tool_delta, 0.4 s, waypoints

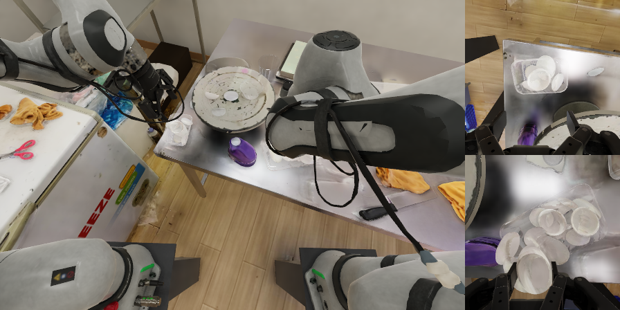R 152 555 296, 0 100 1, 95 0 -30, 53. L -215 530 427, 27 96 -6, 21 0 98, 89. Camera 688, -2 90 44, 100 2 0

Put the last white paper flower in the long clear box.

R496492516500500502460 L500500500500500500501
